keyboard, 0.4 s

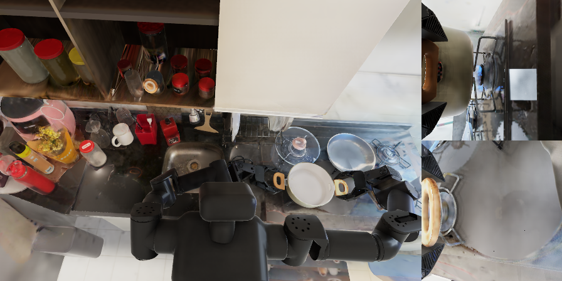R 632 1132 379, -47 88 5, -12 -1 -99, 83. L 364 1127 409, 93 35 -12, 12 3 99, 84. Camera 1271, 2 87 49, 100 -2 0

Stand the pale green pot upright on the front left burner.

R> d1 f9 s1 x42 L> d2 f9 x41
